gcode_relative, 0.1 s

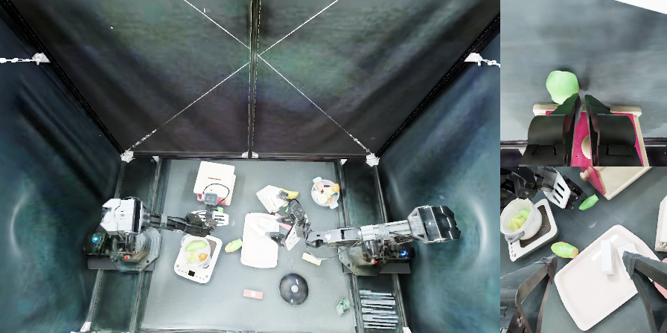R 51 -88 185, 33 78 -54, 74 -56 -37, 69. L 155 160 20, 58 -4 -81, 7 100 0, 2. Camera -203 10 1244, 43 -1 -90, 1 -100 1

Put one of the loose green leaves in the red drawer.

T2 G91 G1 X0.1 Y0.5 Z-0.4 A0.0 B0.0 C0.0 S2.5
